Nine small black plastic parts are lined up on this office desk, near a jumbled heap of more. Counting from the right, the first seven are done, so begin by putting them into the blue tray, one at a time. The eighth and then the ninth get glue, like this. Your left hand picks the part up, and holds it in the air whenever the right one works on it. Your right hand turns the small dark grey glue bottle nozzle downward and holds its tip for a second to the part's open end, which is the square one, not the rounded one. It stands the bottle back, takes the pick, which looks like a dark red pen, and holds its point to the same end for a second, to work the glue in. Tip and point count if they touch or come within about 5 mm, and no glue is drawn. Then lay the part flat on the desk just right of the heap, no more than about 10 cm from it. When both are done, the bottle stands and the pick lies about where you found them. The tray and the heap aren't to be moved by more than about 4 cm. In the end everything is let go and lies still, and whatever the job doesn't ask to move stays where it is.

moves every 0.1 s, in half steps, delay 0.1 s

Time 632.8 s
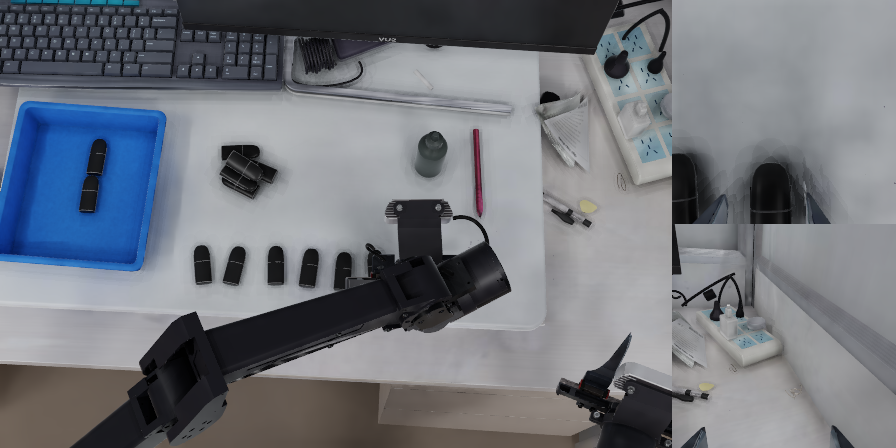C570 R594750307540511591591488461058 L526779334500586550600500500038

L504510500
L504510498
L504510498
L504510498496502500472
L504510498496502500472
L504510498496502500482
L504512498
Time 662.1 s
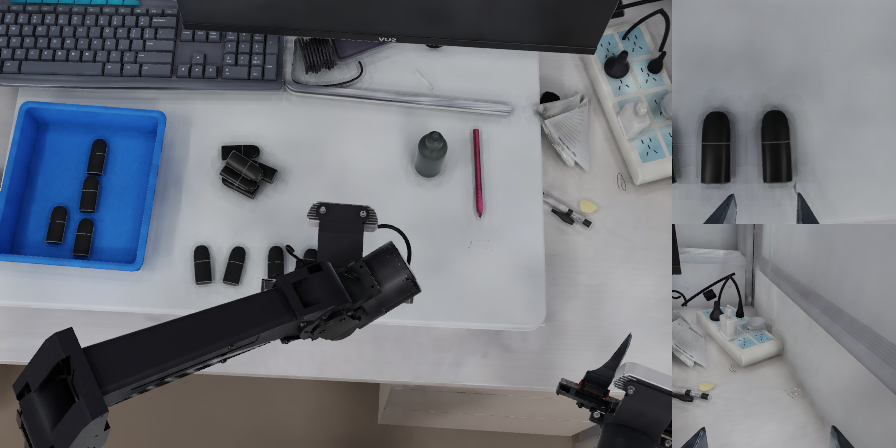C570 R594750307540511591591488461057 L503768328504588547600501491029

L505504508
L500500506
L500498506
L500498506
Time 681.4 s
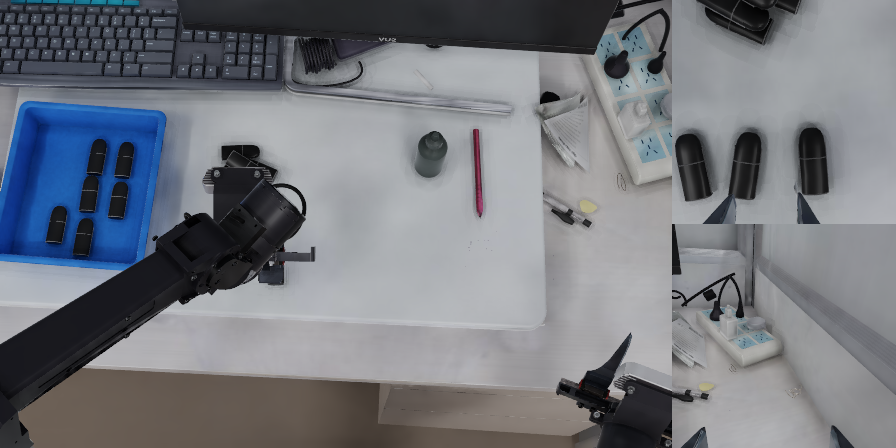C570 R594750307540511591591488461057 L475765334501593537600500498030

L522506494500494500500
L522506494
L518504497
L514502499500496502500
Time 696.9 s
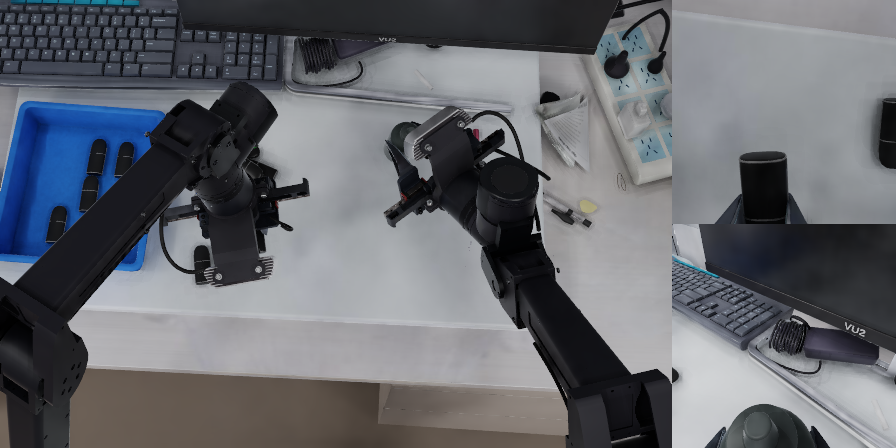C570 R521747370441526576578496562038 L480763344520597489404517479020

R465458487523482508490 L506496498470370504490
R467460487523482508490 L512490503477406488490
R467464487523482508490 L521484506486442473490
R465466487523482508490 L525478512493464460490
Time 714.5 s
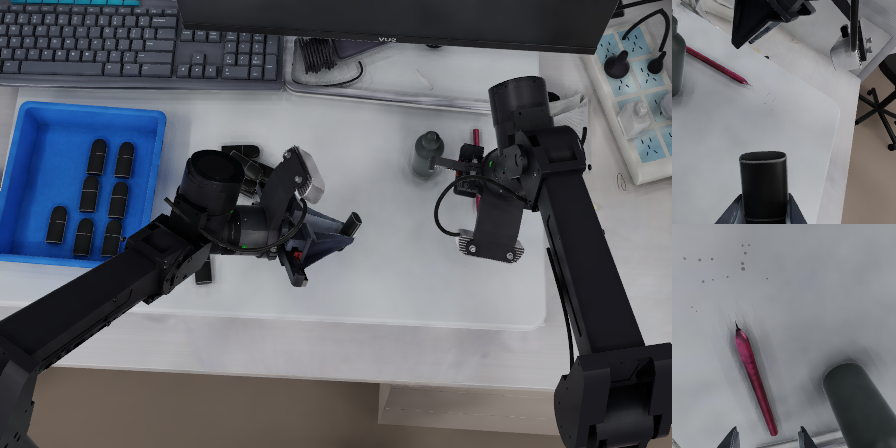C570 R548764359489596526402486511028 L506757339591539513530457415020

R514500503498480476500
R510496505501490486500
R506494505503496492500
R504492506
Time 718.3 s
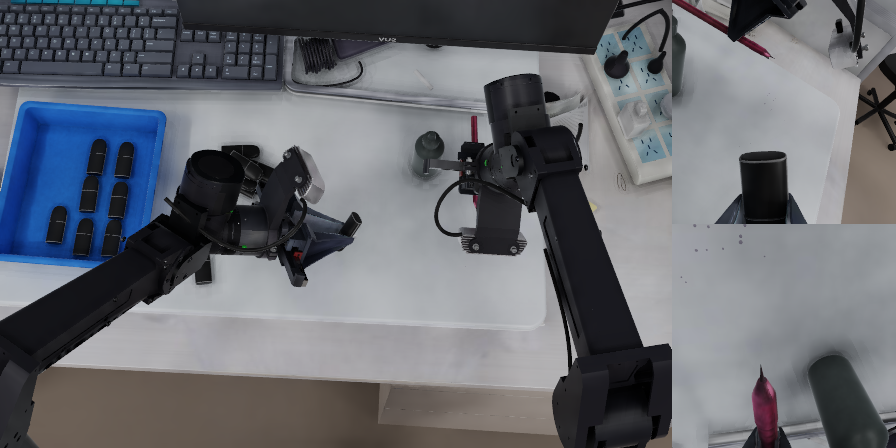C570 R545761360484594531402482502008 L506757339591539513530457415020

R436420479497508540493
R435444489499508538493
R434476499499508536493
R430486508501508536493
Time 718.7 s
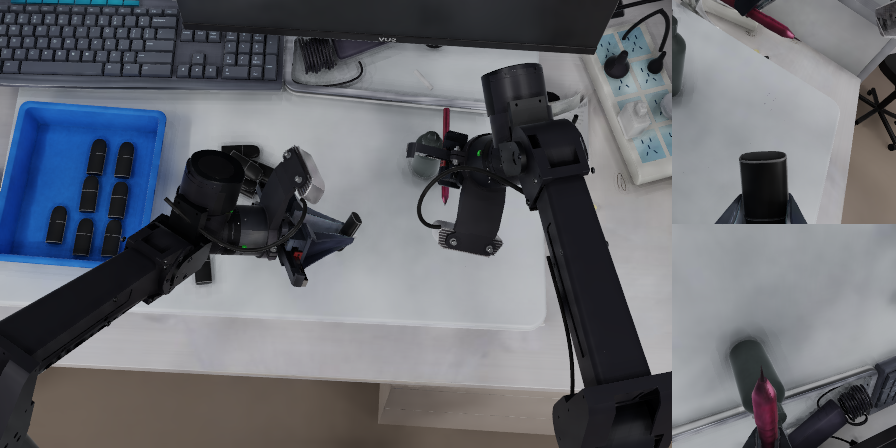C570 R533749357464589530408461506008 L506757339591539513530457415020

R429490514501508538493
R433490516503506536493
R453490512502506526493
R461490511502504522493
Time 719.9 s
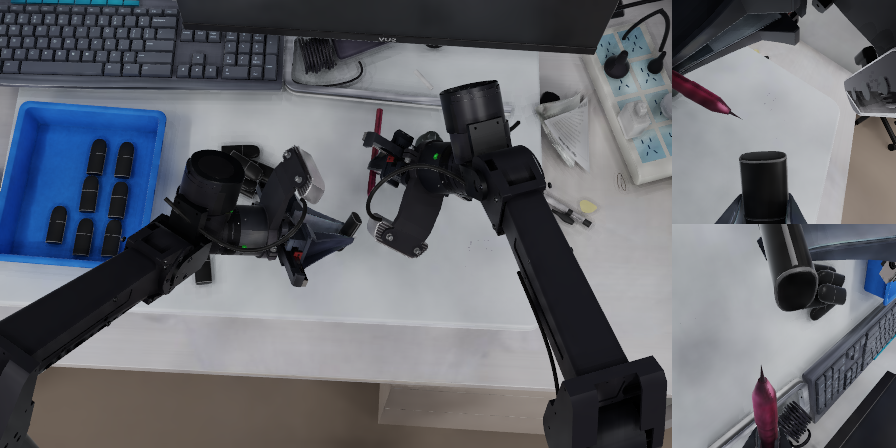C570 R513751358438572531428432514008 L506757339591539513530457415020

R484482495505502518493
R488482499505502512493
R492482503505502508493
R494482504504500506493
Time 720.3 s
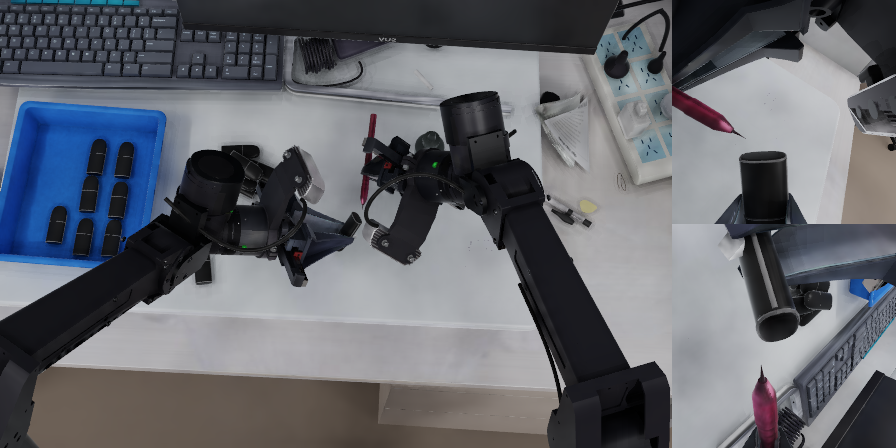C570 R511752357434568532432428514008 L506757339591539513530457415020

R496484504504500506493
R496484504504500506493
R498484502504500506493
R498484502
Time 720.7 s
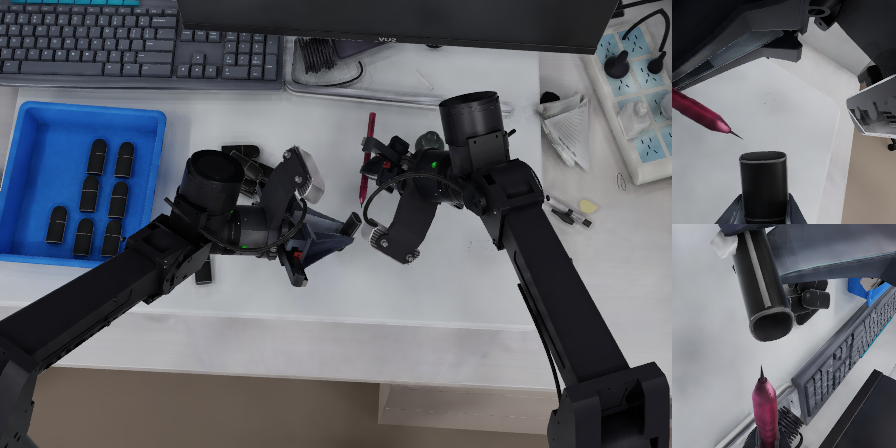C570 R511751357434568533433427514008 L506757339591539513530457415020

R498482502
R498482504
R498484504
R498484504
R498482504
R498482504
R496486498502500504493
R495488492502502502493
R493488489
R495488492
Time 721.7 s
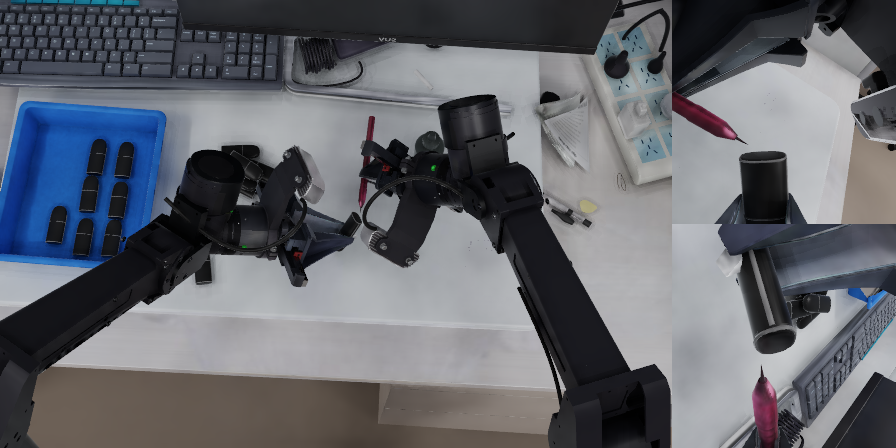C570 R510752356434568532432428514008 L506757339591539513530457415020

R496488496
R496488498
R496486500
R496484504
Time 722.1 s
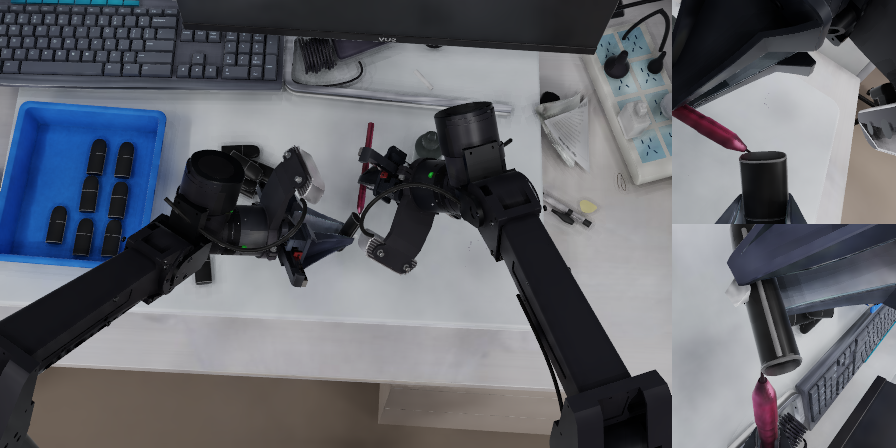C570 R510752354435569532432428515008 L506757339591539513530456415020

R496484504
R496484504
R496484504
R496484504
R496486502
R496488502
R496490500 L500502498
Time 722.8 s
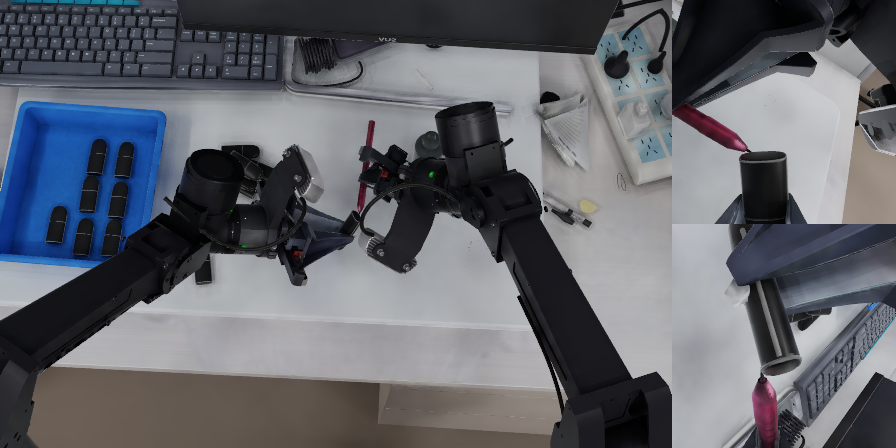C570 R510752355435568533432428515008 L506756339591539513530457415020

R496490500
R496490500 L500504498
R496490500
R496490500
R496490500
R496490500
R496492500
R496492500
R496494500
R494494500
R496494500
R502490506
R507486509502500506493
R507486509502500506493
R504498504502500502493 L498496504
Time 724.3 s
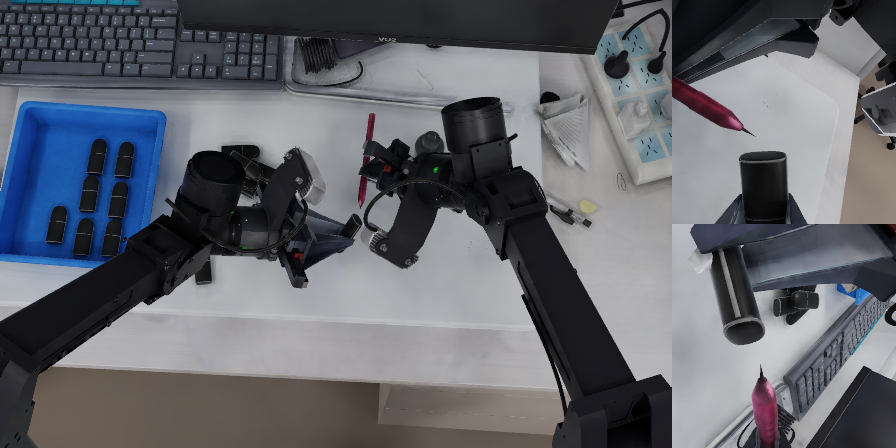C570 R510749356432565534435425513008 L506757338591540512530456415020

R498500500500498502493 L498494504
R496506498 L498496504
R498514494498500496493 L498496504
R500518496497502492493 L498496504
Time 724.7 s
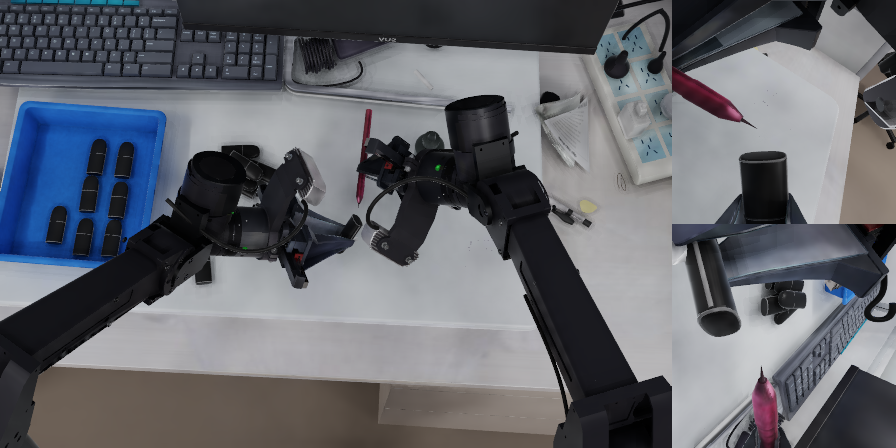C570 R509747356430562534437423511008 L506757338591540512530456415020

R502520496497502492493 L500494504
R508518499497504492493 L498494504
R508516499498504494493 L498496504
R508514499498502494493 L500496504
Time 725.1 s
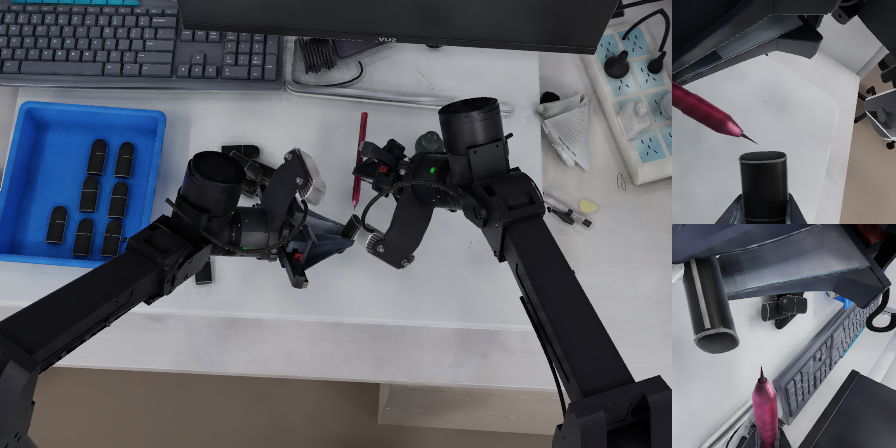C570 R508748355430563534436424511008 L506757338591540512530456415020

R508514499498502494493 L500494504
R508514499498502494493 L500494504
R508514501498502494493 L500496502
R508514501498502494493 L500494502
R508514499498502494493 L500494504
R508514501498502494493 L500494504
R508514501498502494493 L500494502
R508514499498502494493 L500494504
R508514501498502494493 L500494502
R508514501498502494493 L500494502
R508516497500502496493 L500494504
R508520495502500500493 L500494504
R508518497 L500496502
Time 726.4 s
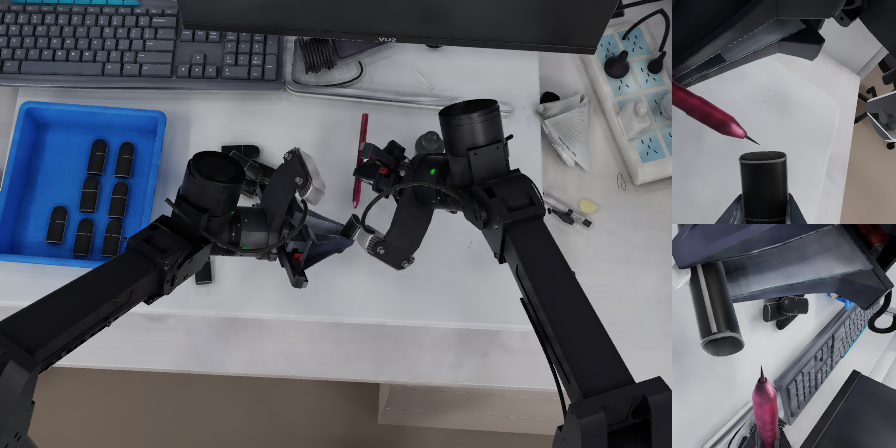C570 R508748355430563534436424511008 L506757339591540512530456415020

R506512500 L500494502
R506510502 L500494504
R508512499 L500494504
R508514499 L500494504
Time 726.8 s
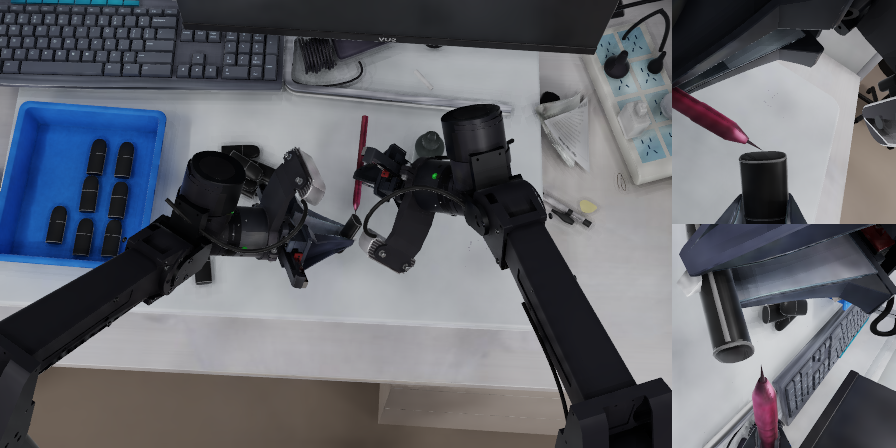C570 R508749354429562534438423510008 L506757339591540512530456415020

R506512500 L500494504
R506512500 L500494502
R508512499 L500494502
R506512500 L500496502
R506512502 L500496502
R506512502 L500496502
R506512502 L500496502
R506512500 L500496502
R506512500 L500496502
R506512502
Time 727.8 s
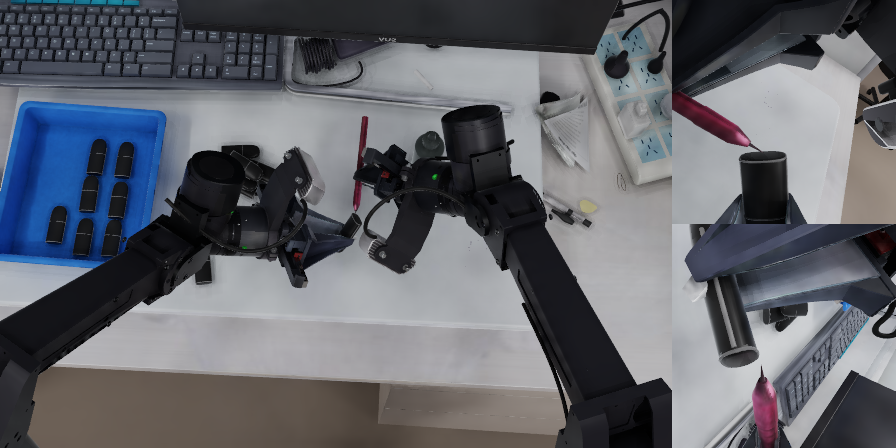C570 R508749354429561534438422510008 L506757339591539512530456415020

R506512502
R508512501500504494493
R508512503499506492493
R508512503499506492493
R508512501498504494493
R508512501498502494493
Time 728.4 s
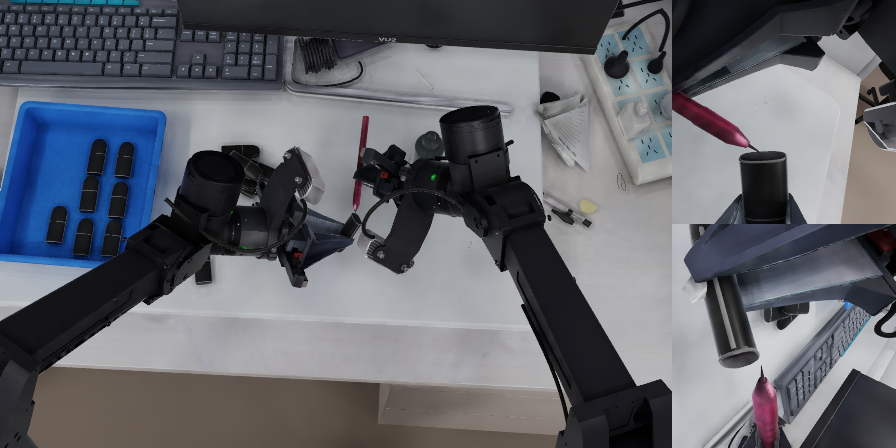C570 R508749354430562535437423510008 L506757339591539513530456415020

R508512501
R508512501
R508514501
R508514501
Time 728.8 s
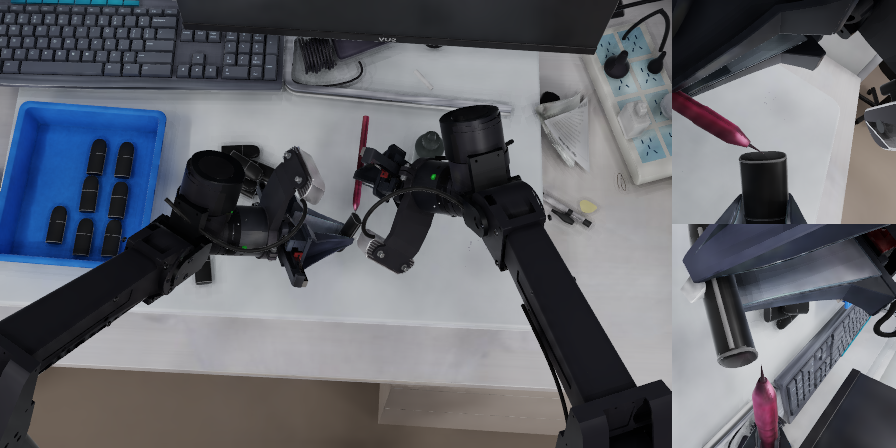C570 R508749354430562535437423510008 L506757339591539513530456415020

R506510503
R504508502
R502506502
R502506502
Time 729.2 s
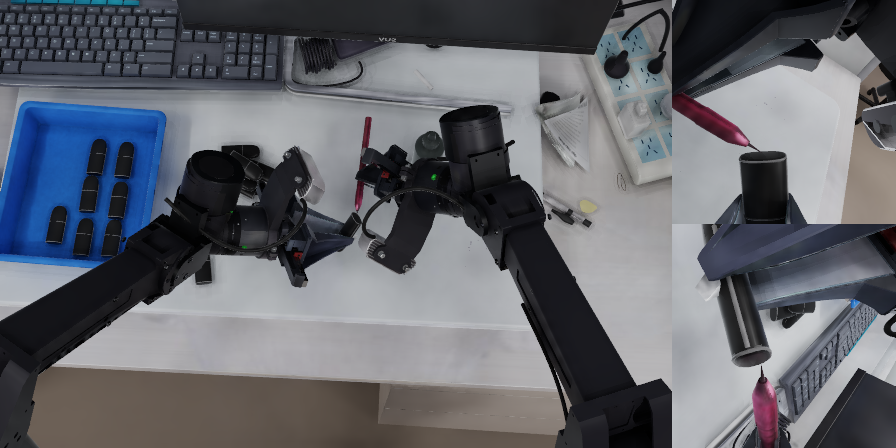C570 R509750354431564535436424511008 L506757339591539513530457415020

R502506500
R502504500
R502506500
R502506500
R502504502
R502504500
R502506500
R502506500
R502504500
R502504502
R502506502
R502506500
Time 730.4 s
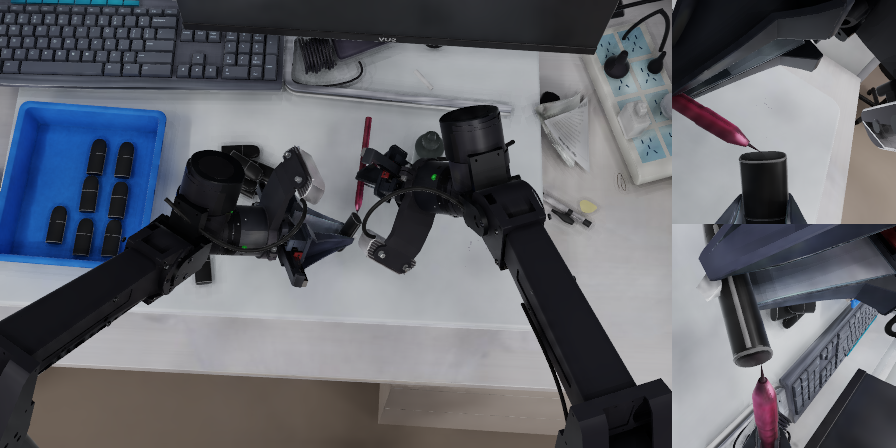C570 R509750354431564535436424511008 L506757339591539513530457415020

R502504500
R502504500
R502506500
R502506500
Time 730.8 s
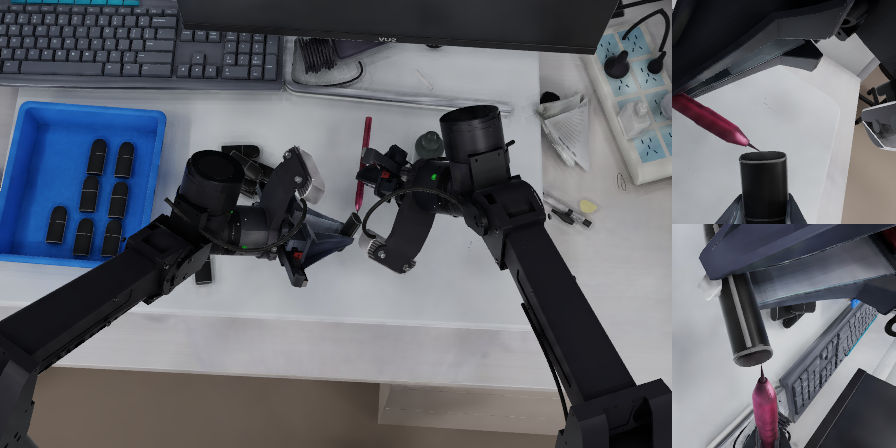C570 R509750355431564535436424511008 L506757339591539513530457415020

R502506500
R502504500
R521498514501500486493
R540492529500498472493
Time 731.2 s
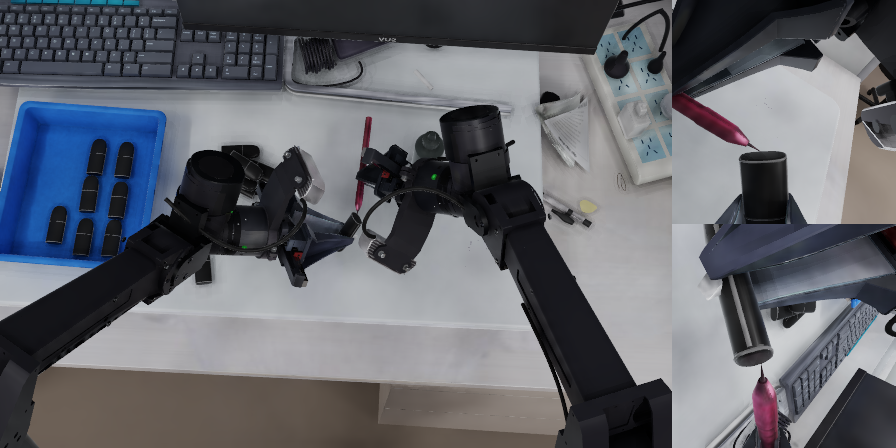C570 R509750355432564535435425511008 L506757339591539513530457415020

R560496519499496462493 L492510521503506514490
R572506496497494460493 L483522540508512529490
R575510484497494460493 L476536548509516541490
R575508486499494462493 L471550542508518548490
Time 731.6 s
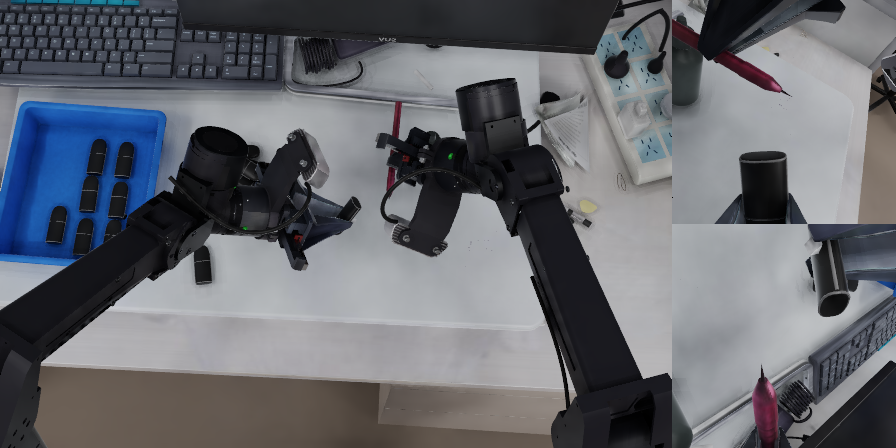C570 R520748358446577535420440509008 L505757345588547511531463412020

R573510490499494460493 L469550543508518548490
R574512492499494460493 L467548543510520547490
R568528498497494462493 L467548543510520547490
R564544503497494464493 L467546541508520546490
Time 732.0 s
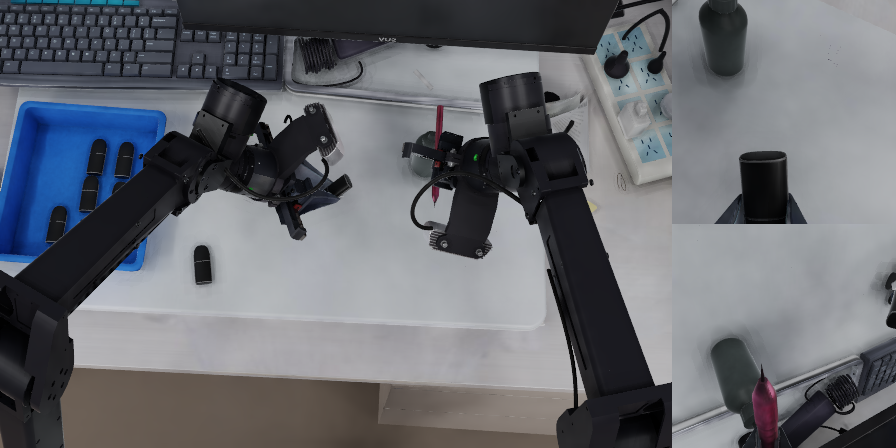C570 R534749357464587534409460506008 L500762356573568507529478407020

R557558509497494466493 L469542537505518542490
R551566514499494468493 L470538531505516540490
R541562515500494472493 L474532522505514534490
R540562517500496474493 L478538522503514534490
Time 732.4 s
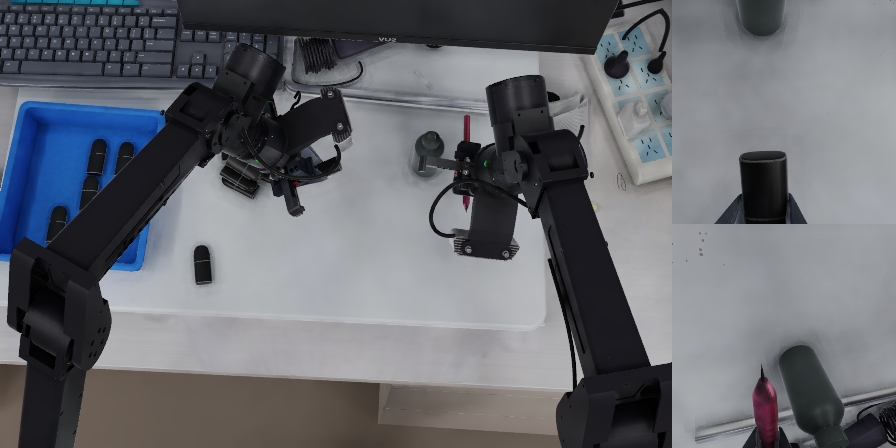C570 R543759359480593532402478503008 L496767365556582506524491403020

R538566519500496474493 L478544526503514534490
R533562515500496476493 L480546520503512532490
R523560514500498480493 L483548509500510526490
R515560515501498482493 L490546505500508520490
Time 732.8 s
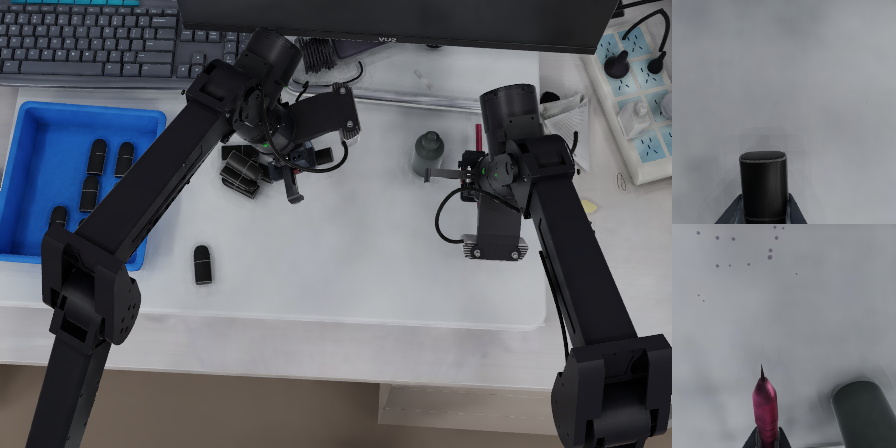C570 R549770361493595531400492501008 L493773371542591506518498402020

R509552511501498486493 L494540500499506514490
R504538506499498490493 L494532497499506510490
R502520504 L496522496498504506490
R502518502 L496520496498502506490
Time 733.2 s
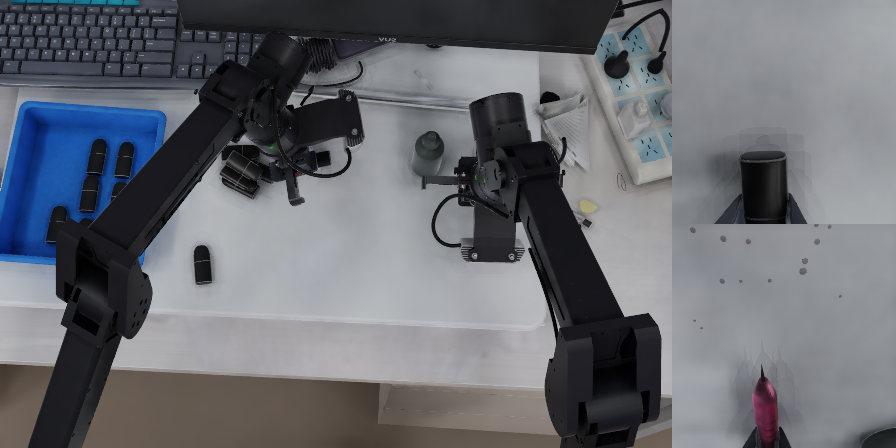C570 R550778363498595531400498500008 L492777373536593506515501401020

R504512498 L496518494497502506490
R504508498 L497514492496502504490
R504506498500500496516 L497512492496502504514
R504506498500500496516 L497510492496502504510
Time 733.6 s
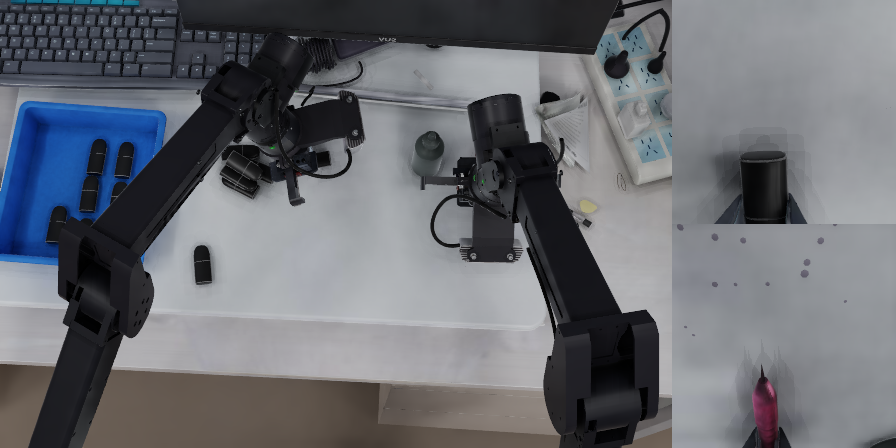C570 R550779364498595532400498500009 L492778373535593506515501401021

R504506498500500496513 L497510492496502504507
R504504496 L495510490
R504504496 L495512490
R504504496 L495512490
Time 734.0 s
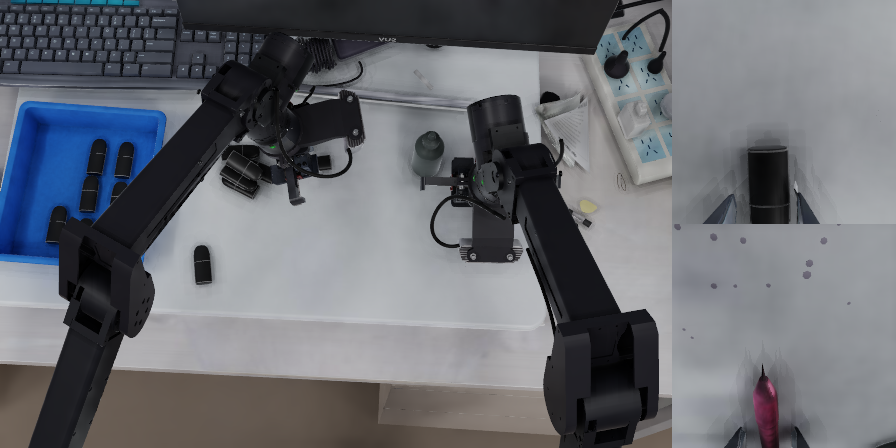C570 R550779364499595532400498500023 L492778373535593506514501401030

R502502498 L495510490
R501456482509500507500 L490466473496508504500
R497410468520502518500 L484420455498512506500
R494406470530502528509 L479416440501524508500
R490436481533502531509 L476438432501536510500
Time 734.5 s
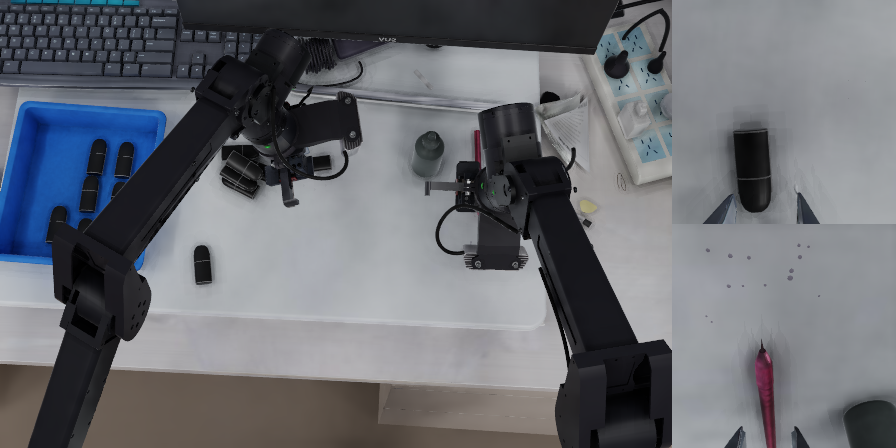C570 R550770360492592539400491499024 L491770369534594505510501400030

R493480491512544543506 L464480433499542516500
R494492500494584555500 L457500437497546518500
R498496502483608564500 L452502448501548516500
R500498498477612566500 L450506454501548514500
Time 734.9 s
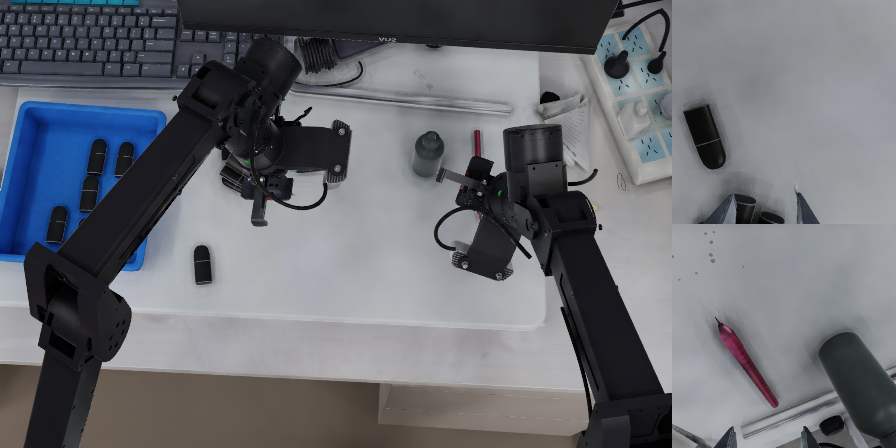C570 R548765359483585549411465529031 L486764359529596499485503401030

R502498500478614568500 L444510458501546514500
R500500500478616568500 L445512460501548514500
R502500500478616568500 L462508473511578509500
R500498500478616568500 L483504483518608503500
